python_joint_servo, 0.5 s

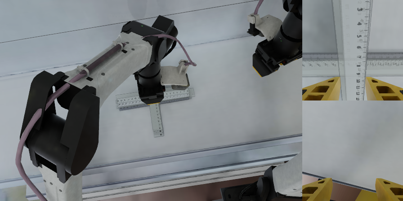R joints -13 97 82 -76 1 -32, 296 -302 141, -1 0 -100, 33 -94 0, 48. L joints -36 120 93 -64 0 54, 316 2 54, -2 2 -100, -100 0 2, 27. Camera 9 -3 717, 39 2 -92, -14 -99 -8
right.servo_j([-0.220, 1.699, 1.434, -1.320, 0.009, -0.556])
right.gripper.move(0.048)
left.servo_j([-0.633, 2.098, 1.618, -1.116, 0.006, 0.939])
left.gripper.move(0.027)

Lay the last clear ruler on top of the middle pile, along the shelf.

left.servo_j([-0.637, 2.107, 1.585, -1.077, 0.006, 0.936])
left.gripper.move(0.022)
